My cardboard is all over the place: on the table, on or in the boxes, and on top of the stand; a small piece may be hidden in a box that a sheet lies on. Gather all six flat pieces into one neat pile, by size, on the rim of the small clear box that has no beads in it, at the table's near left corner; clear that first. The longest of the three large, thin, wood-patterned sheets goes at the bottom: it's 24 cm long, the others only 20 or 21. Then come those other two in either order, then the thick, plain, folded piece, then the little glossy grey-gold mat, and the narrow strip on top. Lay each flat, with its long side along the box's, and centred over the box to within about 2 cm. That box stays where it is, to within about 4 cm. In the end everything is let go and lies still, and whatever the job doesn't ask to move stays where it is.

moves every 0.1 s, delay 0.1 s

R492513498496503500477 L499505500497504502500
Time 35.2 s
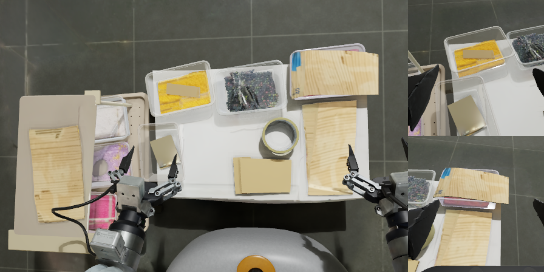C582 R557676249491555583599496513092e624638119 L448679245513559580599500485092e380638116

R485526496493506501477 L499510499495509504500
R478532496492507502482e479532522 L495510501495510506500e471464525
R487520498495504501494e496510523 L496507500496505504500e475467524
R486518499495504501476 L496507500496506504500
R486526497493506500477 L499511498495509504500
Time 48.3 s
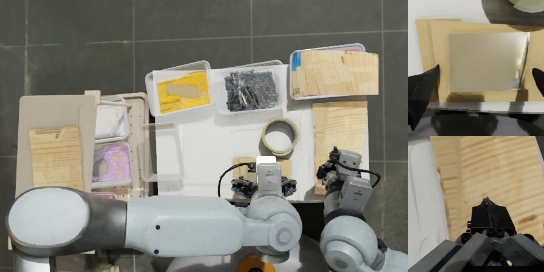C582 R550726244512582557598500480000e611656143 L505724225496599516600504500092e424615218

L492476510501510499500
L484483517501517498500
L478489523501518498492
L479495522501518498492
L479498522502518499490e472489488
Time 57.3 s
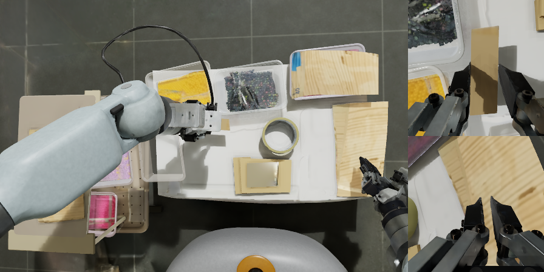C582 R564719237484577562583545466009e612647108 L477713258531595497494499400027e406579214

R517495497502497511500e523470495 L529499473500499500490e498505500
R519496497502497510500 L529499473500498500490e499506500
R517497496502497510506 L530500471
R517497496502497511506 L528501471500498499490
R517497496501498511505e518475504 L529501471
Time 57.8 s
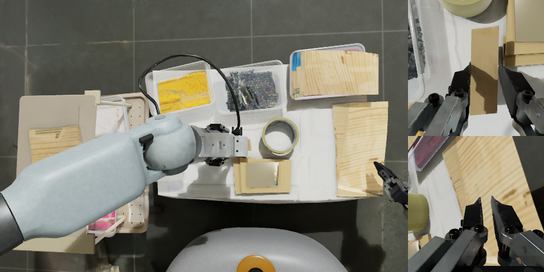C582 R572717234465570563573562472012e621635104 L490713245530595499498499400027e407580214

R518497497501498511500e520474509 L529502470499499500490e514501508
R517497497502497510500 L529502472499498500490e519499510
R517499495502497511500 L526503473
R516500496501497512505e513484515 L521514478500498501490
R516502498501497512505e516484521 L520524480
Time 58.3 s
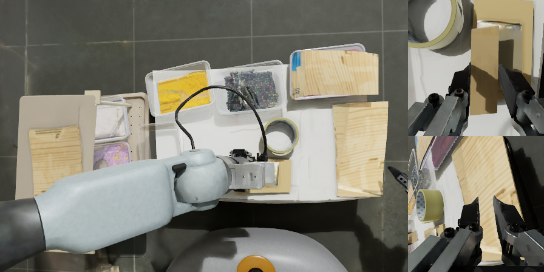C582 R579715231448558562559577478015e627627106 L503715232529596500501499400027e413582218

R513503498501497510500 L516526483500498500490e524512511
R509508498501497513500 L509518493e522502509
R506510501502496516500e501515526 L501513500
R504516503502497516500e498522531 L499506506
R502519503502497513500 L501502503
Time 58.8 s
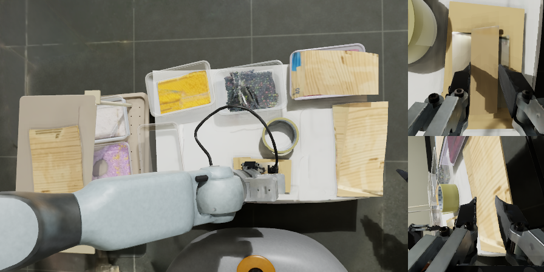C582 R583717230431541560540590484019e630627116 L507725226529596500503499400027e421587221

R499516505501498511500 Le508493503
R498512505501499509506e494517524 Le509492503
R498507506502499507506e498509524
R497509502501498505505
R496507503501498505500
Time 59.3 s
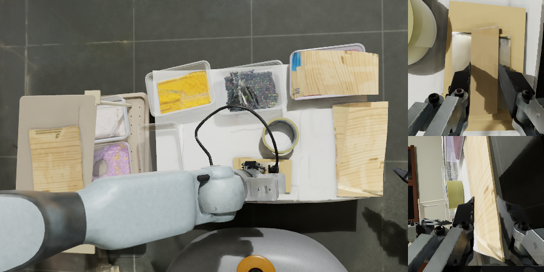C582 R584723230423528558525596487023e627636128 L508725226529596500503499400027e423586222

R495506504501498506500
R496505505501499506500e495509522
R497504505501500504500e499503520
R496503501 Le506495502
R498498502 Le505495501
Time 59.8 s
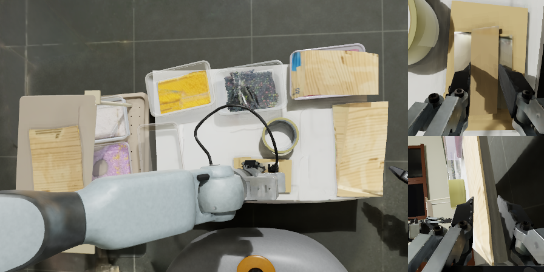C582 R583727231420522557518598487024e625641135 L508725226529596500504499400027e423586222

R497496503
R497496503
R496496503
R497497502
R498499501
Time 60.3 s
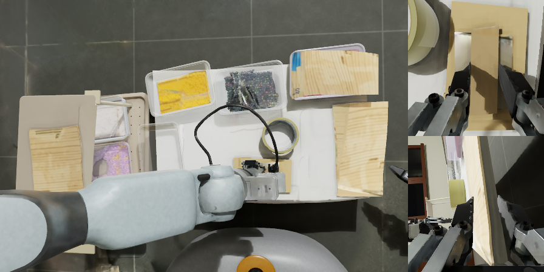C582 R583726231420521557518598488024e625641136 L508725226529596500504499400027e425585222

hold
hold
hold
hold
R492502505500499500500 L500500500500500500514
R485504511500498500500 L500500500500500500513
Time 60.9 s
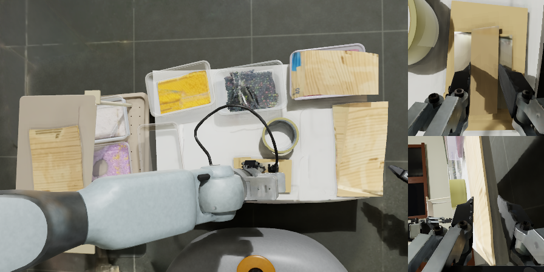C582 R582726232420521556518598488024e625641137 L508725226529596500504499400028e424584222

R482505514500497500500 L497485500500500500510
R484505514e496505519 L495471500
R491503509e500499516 L497476500
R496503501500498500485 L489480498501495497500
R501502499500499500485 L478479498501491495500
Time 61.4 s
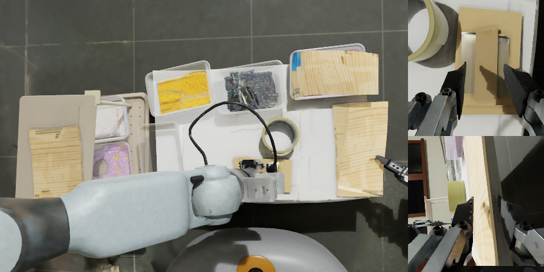C582 R575728237418520554517598489023e623643142 L506717227530595502505500400038e420578220

R502500501500500500488 L474477500502491495500e465480481
R500497500500500500494e506492504 L475478498502491495493e466482478
R500494500e509488504 L472478498502489495493
R501493498 L472479498502489494494
R500492499 L473478498502490494493
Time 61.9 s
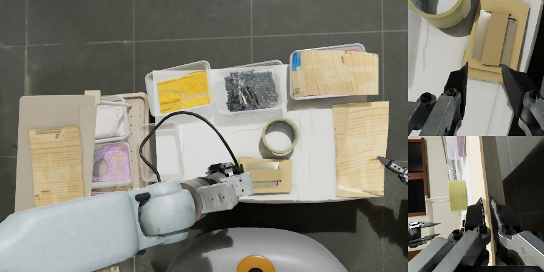C582 R576727237418520554517598490007e625641144 L493706229537592512523503403033e401571209

R500492499 L472478499502489494495
R501492499 L473478500503489494500
R501492499e509486503 L473478500503490494494
R501492499e509485504 L473478500503490494494
R500493498 L473478500502489494500e463508446
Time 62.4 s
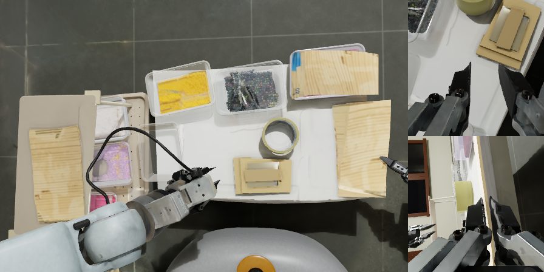C582 R576723237418520554517598490007e628637144 L478695230543587524542505409026e381569188

R500492499499500500493 L474478499502489494494e465514441
R500491500500500500493 L474478500503489494495
R500492499 L474478500503490494500
R500495499e505490504 L474478500502490494494
R501498499e504491506 L474478501502489494495
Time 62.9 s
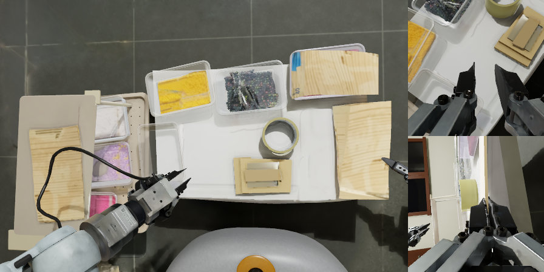C582 R575719237418520554517598490002e630633144 L463684231546581537559503419019e365577158

L477479502503490494500
L488486502502494496500
R502499501 L490487503502495496495e505529466
R502498501 L488487502502495497495
R501499501 L486490500501494497500
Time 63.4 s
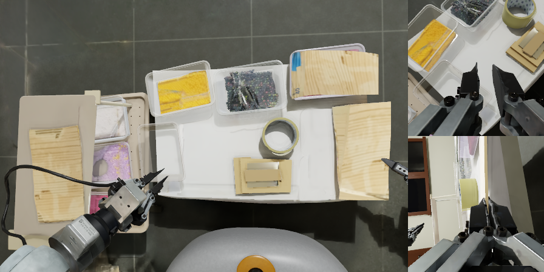C582 R575719237418520553517598490002e631631145 L454676232546576546570501428013e362598129

Re502494506 L490491500501496498500
Re502494507 L492494500501497498500e502496488
L494495499501498499500e500489493
L494497499500498500500
L494496499500498499500
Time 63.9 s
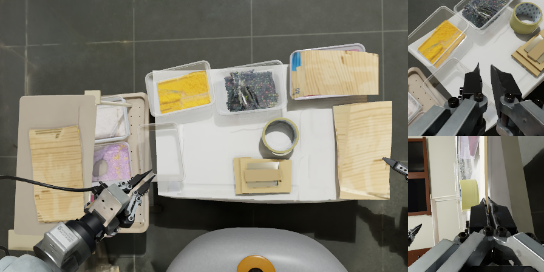C582 R576719237418520553518598490002e631630147 L449672233545574550574500433010e364602120

L493496500500497498500
L494497500e501492493
L497498499e499490498
Re502496505 L498500499
Re502496504
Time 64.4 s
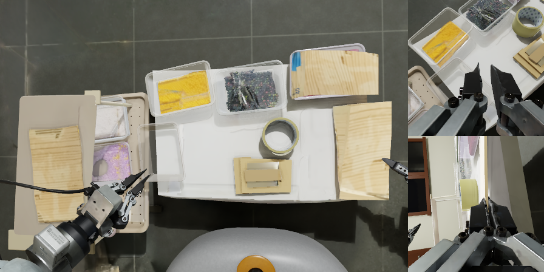C582 R575719237418520554517598490002e631630147 L447670233545573552576499435010e365601117

hold
hold
hold
hold
hold
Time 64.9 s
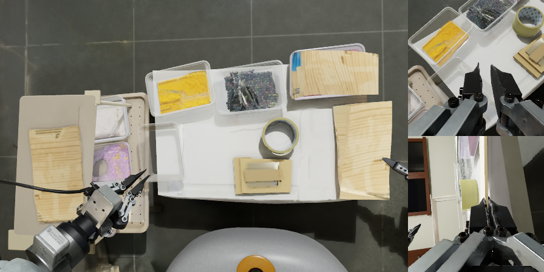C582 R575719237418520553517598490002e632629148 L447670233545573551576499435010e365601117

hold
hold
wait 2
R499488499 L485500499501498500500
R497476497501500502498 L470500498501497500500
R495472496502500503498 L463501499501496499500e508494476
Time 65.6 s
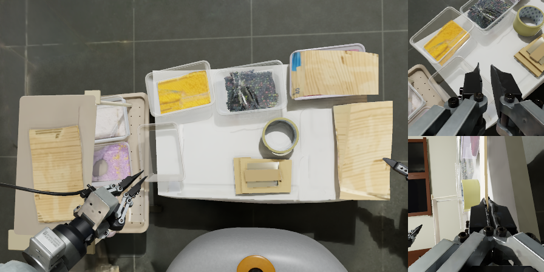C582 R575716237418520554517598490002e633627148 L444670232545572552576499436010e366601113

R490474495501499503498 L463500500501497499500e505487481
R488473495501499503498 L461501499501497500500
R489473496 L461500500501496500500
R478483496501500501498 L462500500501496500500e505489487
R467490497501499501498 L461500500501497500500e503485490
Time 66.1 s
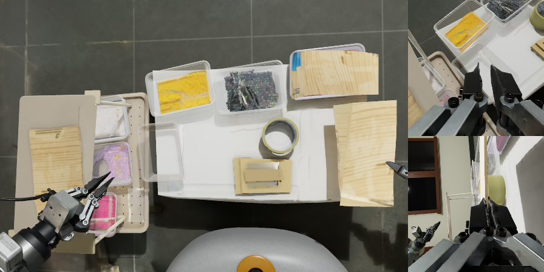C582 R571703236417515554514599493002e637618144 L426670232543571556580499439010e370600102

R462493496 L462501498500497500500
R462495498501499501498 L462501499501496500500
R461498497 L463500499501497500500
R459499497501499501498 L462501499501497500500e501488496
R459499497 L461500500501496500500e500487497
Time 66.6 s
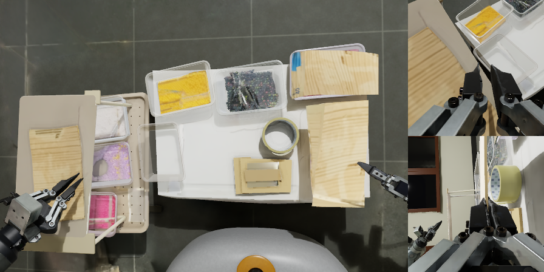C582 R554701235417514554514599495002e636619144 L408669231542569559582499443010e372596098

R459499498501498501498 L461502498500497500500
R460499498 L462500498501497499500
R460499499 L460501498501496500490
R460498498 L461501498501496500490
R459498498501499501498 L462500499501497500495e498493503
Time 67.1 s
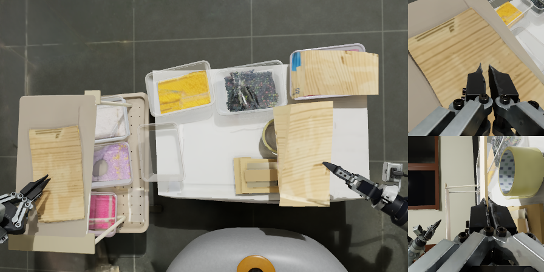C582 R535701235416514553514599496002e634625146 L391670230539568562585499447003e372593097

R460498498 L463507498e496491507
R460498499501498501498 L465514498
R460498498 L467518496500498500500
R460498499 L479512497
R460499498501499500498e486522500 L492505499
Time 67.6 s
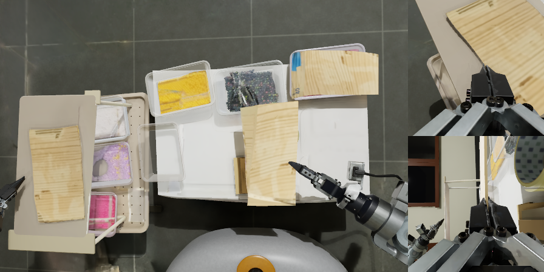C582 R517701235415513552514599498002e630633148 L374674229537568564586500449000e371591099

R460498498e485523500 L500499502
R462498499 L501499502
R461498498501499501498
R461499498 L500499502
R461499499
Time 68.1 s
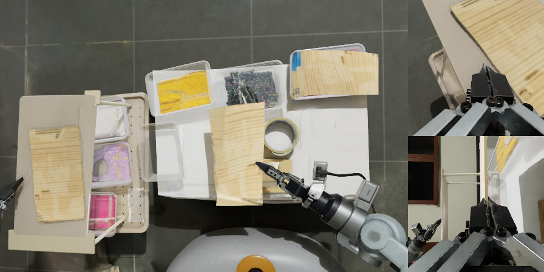C582 R498701235415512551514599499002e622643150 L373675229537568563586499450000e370591099

R460499499500498500498
R460498498
R461498500501499501498e477522502
R461500499e475523501
R463501499501500500498
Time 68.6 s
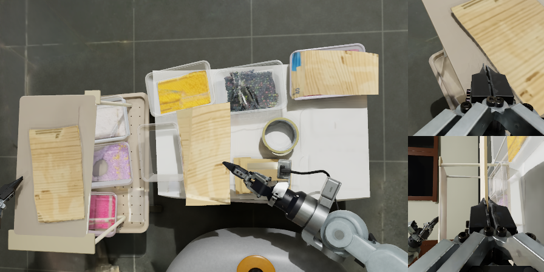C582 R479700235414512549514599501002e613652153 L373674229537567564586500450000e370591100

R464503500
R462504500500499498498
R462505500
R463506501501499498498
R463511500501500496498
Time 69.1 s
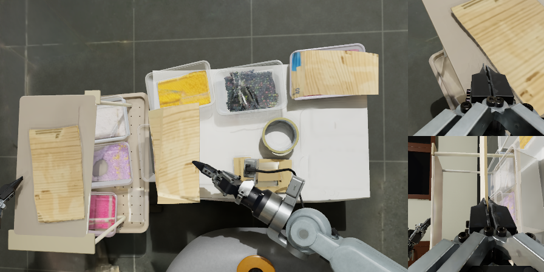C582 R460702236414513549516599502002e601661157 L373674229537567564586500450000e370591100

R464511501500500496498e469516503
R473514500500500497498e474513500
R485519502500500497498
R495520501496501494514
R498513499493501493508
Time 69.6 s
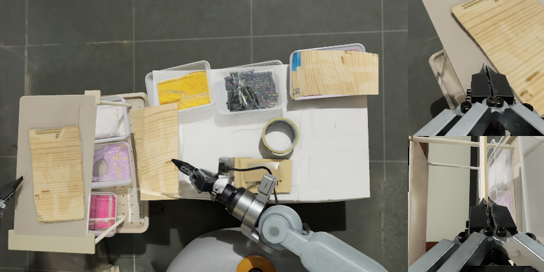C582 R448709236415519549523597502003e590666159 L373674229537567564586500450000e370591100

R498502499490501493509
R498500500489501492500
R498497502489501491505
R498498501488501491500
R503494498494501496500
